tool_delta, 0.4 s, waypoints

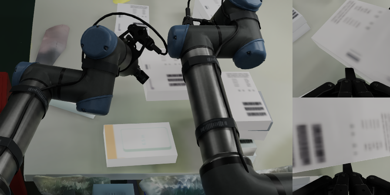R 210 745 919, -26 93 24, -2 -25 97, 0. L 59 754 892, 35 74 58, 72 18 -67, 0. Camera 924, 8 69 72, 99 -11 0

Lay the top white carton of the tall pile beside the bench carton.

R510500527500501499500 L482497517500500500499
